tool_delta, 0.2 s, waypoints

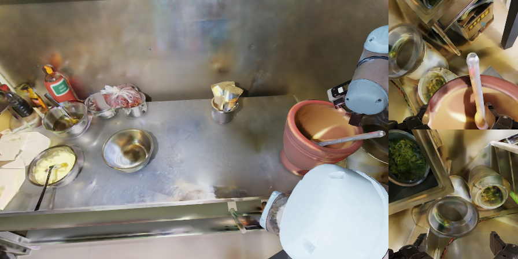R 988 379 292, 18 87 47, -95 3 31, 87. L 540 526 482, 38 92 12, -56 32 -77, 79. Camera 866, -1 78 63, 100 2 0

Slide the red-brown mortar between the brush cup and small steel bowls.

L533424531492481492500
